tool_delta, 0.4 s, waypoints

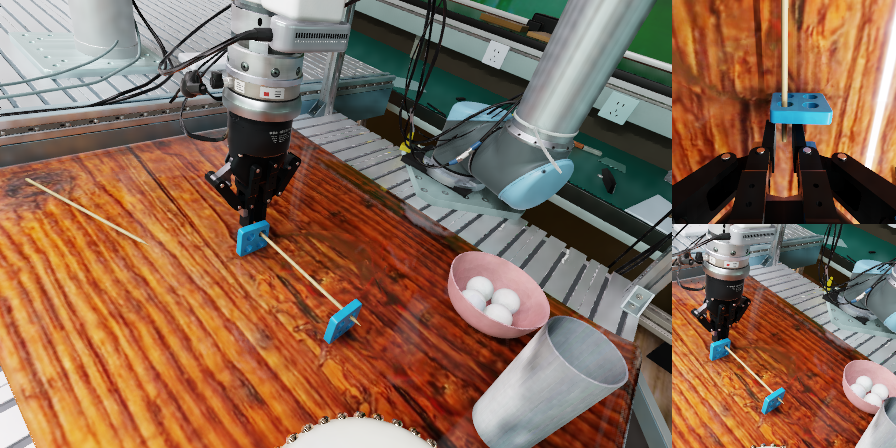R -48 325 406, 1 100 -1, -70 0 -72, 16. Camera 364, 13 60 79, 98 -21 0

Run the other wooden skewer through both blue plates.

R486507470499499501501
